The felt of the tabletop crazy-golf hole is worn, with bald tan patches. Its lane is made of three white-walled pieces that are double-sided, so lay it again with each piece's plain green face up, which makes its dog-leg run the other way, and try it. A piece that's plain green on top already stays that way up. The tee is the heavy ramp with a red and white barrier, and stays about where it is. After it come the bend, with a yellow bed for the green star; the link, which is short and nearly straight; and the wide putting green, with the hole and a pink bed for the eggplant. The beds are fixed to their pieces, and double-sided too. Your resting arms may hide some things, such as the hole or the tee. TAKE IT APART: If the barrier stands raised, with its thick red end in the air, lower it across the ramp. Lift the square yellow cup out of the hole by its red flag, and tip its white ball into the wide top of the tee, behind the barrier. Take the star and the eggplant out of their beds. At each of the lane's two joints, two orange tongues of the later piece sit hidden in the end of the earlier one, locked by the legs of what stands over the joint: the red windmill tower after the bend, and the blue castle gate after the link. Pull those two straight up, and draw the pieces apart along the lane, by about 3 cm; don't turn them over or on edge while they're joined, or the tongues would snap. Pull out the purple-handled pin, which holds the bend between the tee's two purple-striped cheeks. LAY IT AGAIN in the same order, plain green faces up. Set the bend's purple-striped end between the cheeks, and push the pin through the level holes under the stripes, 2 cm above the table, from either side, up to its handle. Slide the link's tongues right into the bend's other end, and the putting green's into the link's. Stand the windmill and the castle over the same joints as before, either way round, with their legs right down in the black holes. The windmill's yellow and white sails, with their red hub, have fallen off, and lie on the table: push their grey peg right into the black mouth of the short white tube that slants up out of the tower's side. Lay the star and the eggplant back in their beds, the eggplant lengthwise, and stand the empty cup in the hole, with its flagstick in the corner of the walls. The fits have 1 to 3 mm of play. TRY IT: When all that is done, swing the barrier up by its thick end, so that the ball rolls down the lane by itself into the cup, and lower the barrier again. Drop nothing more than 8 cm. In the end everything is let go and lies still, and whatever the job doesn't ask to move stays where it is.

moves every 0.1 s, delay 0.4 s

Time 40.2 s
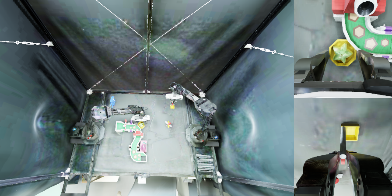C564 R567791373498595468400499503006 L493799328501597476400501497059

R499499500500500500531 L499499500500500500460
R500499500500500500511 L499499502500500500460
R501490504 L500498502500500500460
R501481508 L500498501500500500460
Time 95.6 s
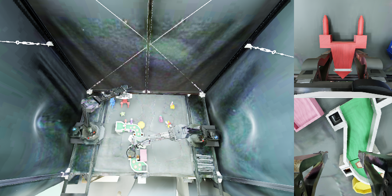C564 R491797292510599513588497453049 L452804392502600509400501502041

R494486496499499504500 L496505496
R494486496500499504500 L496505496
R494487496500499504500 L496505496
R495486496500499504500 L496505496
R495486496499499504500 L496505496
R495487495499499504500 L500500500500500500490
R495487496499500504500 L500500500
R495487496500499504500 L501499499
R495486496500499504500 L501498499
R495487497500499503500
R495489497499499504482 L500498500
R494492497499499505482
R494495498499499505490
R495493499499499505500
R495494499499499504500 L500498500
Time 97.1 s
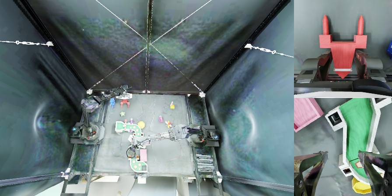C564 R491797292510599513588498453046 L452804392501600509400501502041

R495493500499499504500
R496494499500499503500
R496495500500499503500
R496494500500499503500
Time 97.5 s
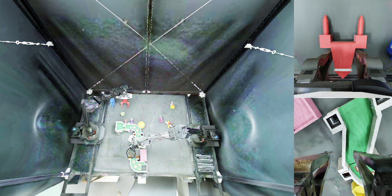C564 R490799291508599513588499453032 L452804392501600509400501502041

R496493499500500503500
R496492499500500503500
R497492499 L501498501
R497492500 L501498501
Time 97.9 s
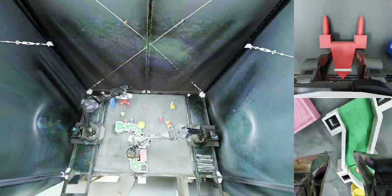C564 R490800291507599513589499454032 L452804392501600509400501502041

R496491500
R496490500
R496489500499500503500
R496490500
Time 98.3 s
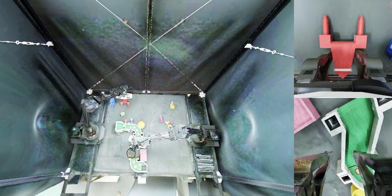C564 R490801291507599513589500454032 L452804392501600509400501502041

R496491498
R496490499500500503500
R496490500500500503500
R496490498500499503500
R496490500
R496490499
R496490500
R496489500499500503500
R496489500499500503500
R496489499499500503500
R496489499500500503500
R496489499500500503500
R496489499500500503500
R496489500500500503500
R496489499500500503500
R496489499500499503500
R496489499500500503500
R496490499500500503468 L500499500500500500520
R497492499500500502468 L501497500500500500520
R497492500500500502481 L500498499500500500518
R496491500500500502495
R496491499500500502495 L502490499
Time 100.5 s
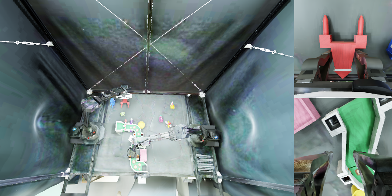C564 R490801292507599513589499454026 L452804392501600509400501502042

R496492499500500502495 L502483498
R496490492 L504475492499500499500
R495489484499500503495 L506471485498500499500
R496490480499499503495 L511479473495500499500
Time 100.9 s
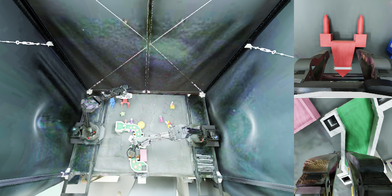C564 R490801292508599513589499454006 L452803392501600509400501502060

R495490477499498503495 L515489462492500499500
R496489476499498503495 L517495457490500499500
R496489480499499503495 L510500467492500500500
R495489482499499504495 L509502466492500501500
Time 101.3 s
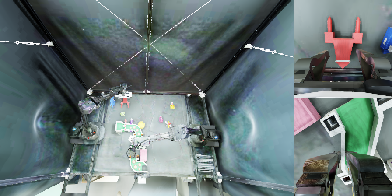C564 R490801291508599513588499452006 L453795390502600507400502501060

R495490483499499503495 L510503462491500501500
R495490483499499503495 L513503455490500501500
R496489484499498503495 L509504465492501501500
R496489486499498503495 L509504465492501501500
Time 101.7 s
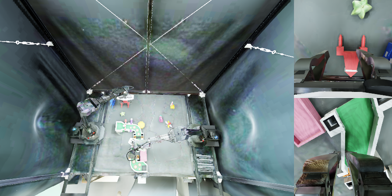C564 R490801286508599513588499453006 L458792379504600499400504501060

R496489489499498503495 L510504461491500502500
R496490490499499503495 L512504454490500502500
R496490491499499503495 L508504464492501502500
R496490491499499503495 L507505466492501503500
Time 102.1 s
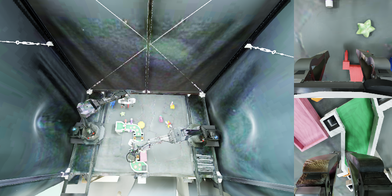C564 R490801284508599513588499453006 L462791368504599491400504501060

R495489491499499503495 L506507468492500503500
R496490491499499503495 L507508466492500503500
R496490491499498503495 L505509469493500503500
R496490491499498503495 L502509475494500504500
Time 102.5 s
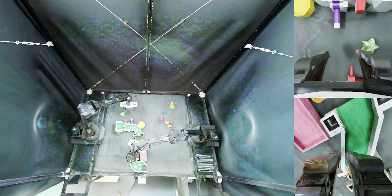C564 R490801284508599513588499453006 L466791357504598482400504501060

R496490491499498503495 L500513479494500504500
R496490492499499504495 L499515482495500504500
R495489492499499504495 L498515485496500504500
R497490493499499503495 L498515486497500503500
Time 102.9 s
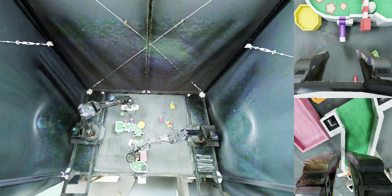C564 R490801284508599513588499453006 L470791349504597476400504501060

R497489494499499503495 L497515486496500503500
R497489494 L498514486496500503500
R497489494499499503495 L498515486496500504500
R497489493 L497513488497501504500
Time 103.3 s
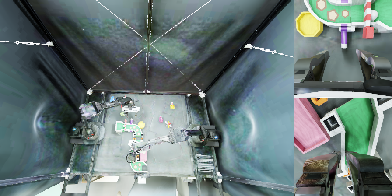C564 R490801283508599513588499453006 L471792345503596474400503501060

R497490494 L496512490498500504500
R497489494 L496510492498500503500
R497489494499499503495 L496510492498500503500
R497490494499499503495 L495509493498500503500
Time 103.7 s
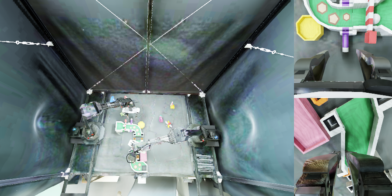C564 R490801283508599513588499453006 L472794343503596472400503501060

R497490494 L495509493498500503500
R497489494 L495509493498500503500
R497490494499499503495 L495509493498500503500
R497489494499499503495 L496509493498500503500
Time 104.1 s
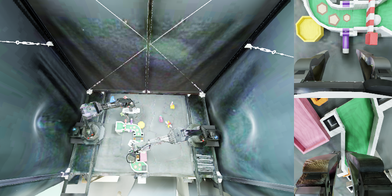C564 R490801283508599513588499453006 L472794343503596472400503501060

R497490494 L495509493498500503500
R497490494499499503495 L496508493498500503500
R497489494 L495509493498500503500
R496490494499499503495 L495509493498500503500
R497489494499499503495 L495508493498500503500
R497490494 L496508493498500503500
R497490494 L496508493498500503500
R497489494499499503495 L496509493498500503500
R497489494 L496509493498500503500
R497490495 L496508493498501503500
R497489494 L496508493498500503500
R497490495 L496508493498500503500
R497490494499499503495 L496508493498500503500
R497489494499499503495 L496508493498500503500
R497490495 L496508493498500503500
R497490494 L496508493498500503500
R497489494 L495508494498500503467
R497489494499499503495 L496508493498500503467
R497490494 L495509493498500503479
R497489494499499503495 L496508493498500503500
R497489494 L495508494498500503500
R497490494 L496508494498500503500
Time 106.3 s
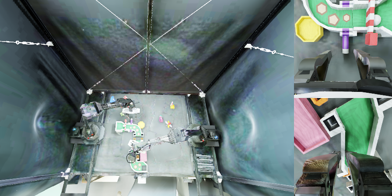C564 R490801283508599513588499453006 L472795342503596472400503501040

R497490495 L496509493498500503500
R497489494 L494511492497501504500
R497490495 L492514491497501504500
R497489494499499503495 L491516490497501505500
R497490494 L492516490497501505500
R497489494 L493516490497501504500
R497489494499499503495 L494517490497501504500
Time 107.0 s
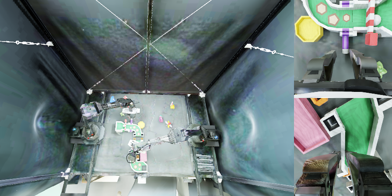C564 R490801283508599513588499453006 L471795342502596472400503501028

R497489494499499503495 L494518490498501503500
R497490495 L494518490498501503500
R497489494 L495516490498501503500
R497489494 L494516489497501503500
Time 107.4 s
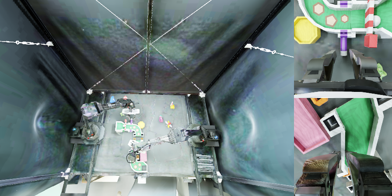C564 R490801283508599513588499453006 L471797341501596471400501501028

R497490494 L494517490497501503500
R498491495 L494517490498501503500
R497489494 L494518490498501504500
R497490494 L494517489498501504500
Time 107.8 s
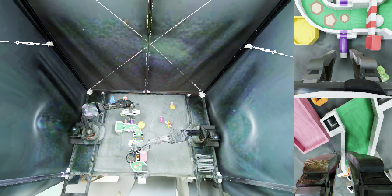C564 R490801283508599513588499453006 L471800341501596471400501501028

R497490495 L494513490498500503500
R497490494 L493511492498500503500
R497489494 L493510492498500503500
R497490495 L494509492498500503500
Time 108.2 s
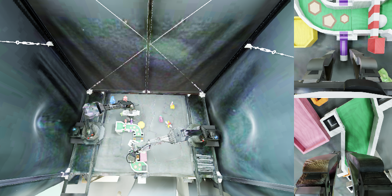C564 R490801283508599513588499453006 L471802340501596471400501501028

R497490494 L494508493498501503500
R497489495 L494508493498501503500
R497491495 L494508493498501503500
R497490495 L494508492498500503500
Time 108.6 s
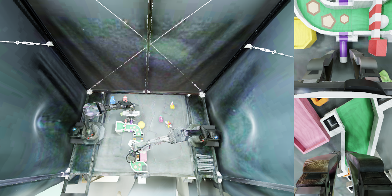C564 R490801283508599513588499453006 L470804339501596471400501501028

R497489495 L494508493498500503500
R497490495 L496507493498501503500
R497490495 L496506495498500503500
R497490495 L496506495498500503500
R497490495 L498505495
R497490495 L498505495
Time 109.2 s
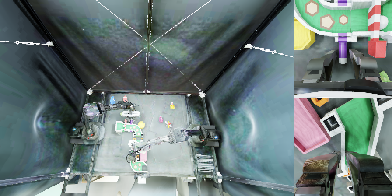C564 R490801283508599513588499453006 L470804339500596471400501501028

R497490495 L498504496
R497490495 L498504496
R497490495 L499504496
R497490496 L499504497
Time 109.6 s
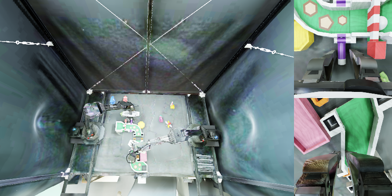C564 R490801282508599513589499453006 L469805338499595470400499502028

R497491499 L499503497
R497492502 L499502497
R497494504 L499502497
R498494504 L499502497
R497494504 L499502497
R497494504 L498502497
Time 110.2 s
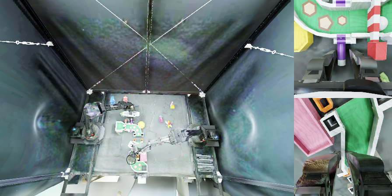C564 R490801280507599513589500455006 L469805338498595469400499502028

R498494504 L499502497
R497494504 L500500499500500500500
R498494504 L502498501500499499500
R498495504 L503495503501499498500
R498497504 L504493503
R499498504 L505492504502499497500
R499498504 L503494503501499498500
R499498504 L501498500
R498498503
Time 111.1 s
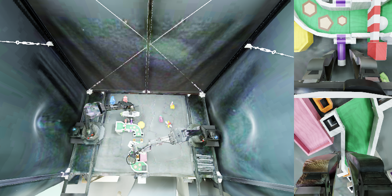C564 R490800280506599512589501455006 L469805338498595469400499502028

R499498504 L501498500
R499498503 L499498500
R499498503
R498498503 L499498500
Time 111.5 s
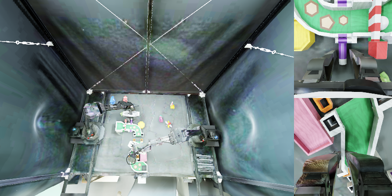C564 R490800280506599512589501455006 L470805339500595470400500502028

R498498503 L499497500
R499499504 L499498500
R498498503 L499498500
R498498504 L499498500
R499498504 L499498499
R499498504
R499498504 L499498500
R499498504 L499498500
R499499504
R498498503
R499498504
R499498503
R499498504
R499499504
R499499504
R499499504
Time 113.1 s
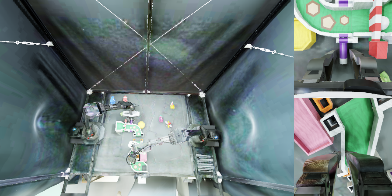C564 R490800280506599512589501455006 L470804339501596470400501501027

R499499504
R499499503
R499499502
R499499503
R499498503 L499500499500500501473
R499498503 L500499500500500501473
R499499502 L500499500500500500486
R499499503 L501499501500500500486
R499499502 L501499501500501499486
hold
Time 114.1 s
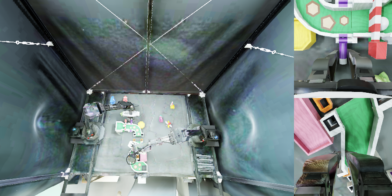C564 R489799280506599512589501455006 L470804339500595470400500501015

R499499502
R499499502
hold
R499499502
R499500502
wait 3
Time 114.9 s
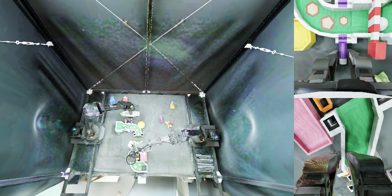C564 R489799280505599513589501455006 L470804338500595470400500501015

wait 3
L500501503
L500502506
L500502508
L499503510
L499503512
L500502514
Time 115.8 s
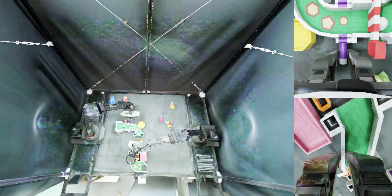C564 R489799281505599513589501454006 L470804339501595470400501501015

L500503514
L499503515
L499503516
L500500500500500500490
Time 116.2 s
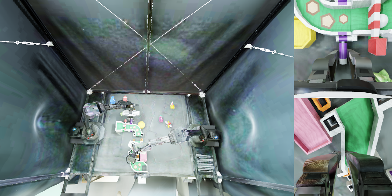C564 R489799281505599513589501454006 L470804340501595470400501502015

L500500500
L501500498
hold
L499502501
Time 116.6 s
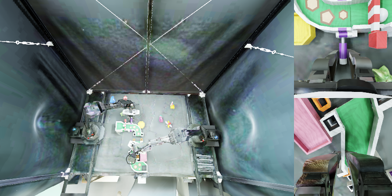C564 R489799281505599513589501454006 L470804342500595470400501502015

L499502504500498500490
L498503506500497500490
L497504508500496501490
L498504507500496501490
L498504506
L499503507
L499504510
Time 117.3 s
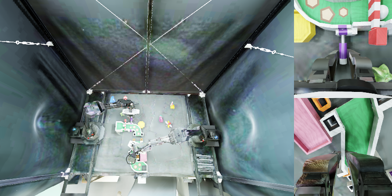C564 R489799281505599513589501454006 L470804344501595470400502501015

L500504512
L500504511
L500504510
L500504509
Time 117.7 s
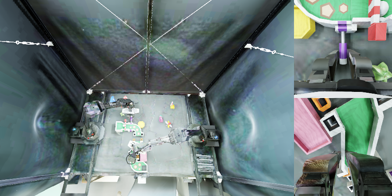C564 R489799281505599513589501454006 L469804346502595470400502499015

L500504510
L500504510
L500504510
L501504511
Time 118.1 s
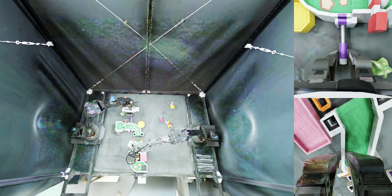C564 R489799281505599513589501454006 L469804349502595470400502499015

L500504511
L500504511
L500504510
L500504509
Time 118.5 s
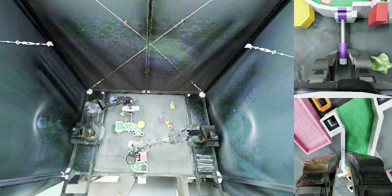C564 R489799281505599513589501454006 L469804351502595470400502499015

L500504510
L500503511
L500503512
L500504511
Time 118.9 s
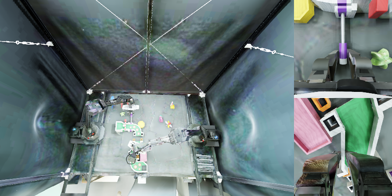C564 R489799281505599513589501454006 L469804354502595470400501499015

L500504510
L500503509
L500503509
L500503511
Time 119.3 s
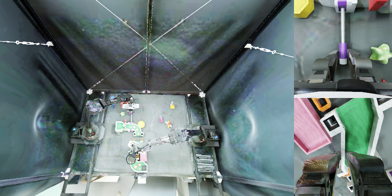C564 R489799281505599513589501454006 L469804357502595470400501499015

L500504511
L500504511
L500504511
L500504511
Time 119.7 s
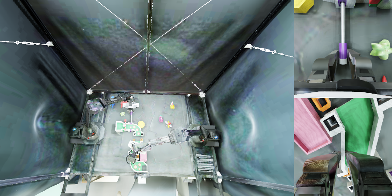C564 R489799281505599513589501454006 L469804359502595470400501499015

L501503509
L500503507
L500503504
L501503503
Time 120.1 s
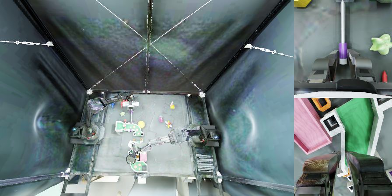C564 R489799281505599513589501454006 L469804362502595470400501499015

L500504502
L501504502
L501503503
L500503502
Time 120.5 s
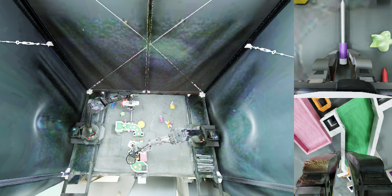C564 R489799281505599513589501454006 L469804364502595470400501498015

L500503502
L500503502
L501503502
L500503502
L501502502
L500502502
L500502502
L500502502
L500502501
L500502501
L500503501
L500502502
L500501502
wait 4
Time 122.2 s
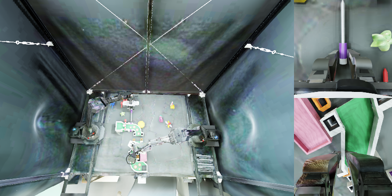C564 R489799281505599513589501454006 L469805364501595470400501498015

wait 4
L500504499
L500506498
L499508497
L498509495
L498511493498500501490
L498508494
L500500500500500500490
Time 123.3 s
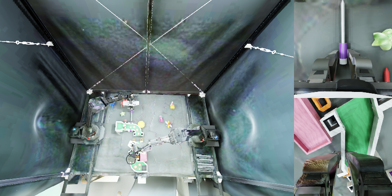C564 R489799281505599513589501454006 L469806365502595470400501498015

hold
hold
hold
R499498500500500501527 L500500499500501500514
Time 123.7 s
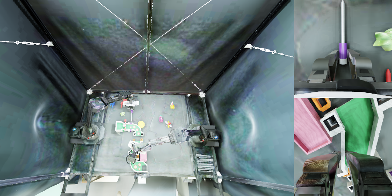C564 R489799281505599513589501454006 L469807365502595470400501497015

R497497500500500501527 L500501498500501500514
R498498500500500501519 L500501498500500500512
R498498500
R499491499 L499493502
R499482496 L498485506
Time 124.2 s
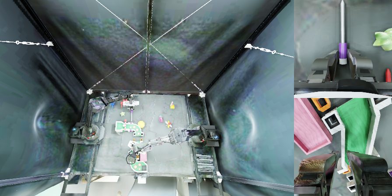C564 R489799281505599512589501454020 L469807365502595470400501497021

R499471497501501502500 L501477503500503500500
R500465498501503504500 L503470502501507498500
R504469501502508509500 L506473496503513497500
R508476504503512514500 L508479490504518496500
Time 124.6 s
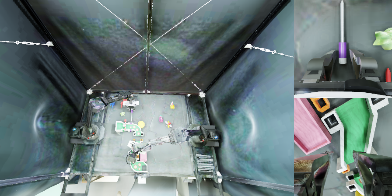C564 R489798281505599513589502454031 L469806365502595470400501497028

R513483507503513516500 L510486485504521496500
R515488507503513516500 L510489482503523496500
R515488509502513516500 L509490483503522496500
R515488509501513517500 L509490483503522497500
